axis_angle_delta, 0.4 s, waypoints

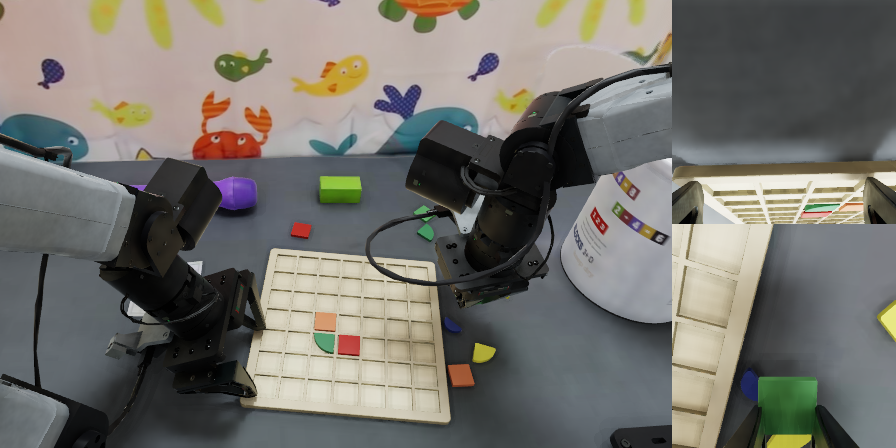R 190 -101 54, 14 -6 -99, 13 -99 8, 24. L 145 159 21, -4 -50 -86, 99 -12 3, 79. Camera -151 123 521, 70 -11 -70, -9 -99 6

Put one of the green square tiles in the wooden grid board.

right position: -2.2 3.3 1.3; rotation: 0.04 0.17 0.98 22.1; gripper: 1.9
left position: -1.3 1.9 -1.9; rotation: 0.96 0.10 -0.24 6.2; gripper: 8.0
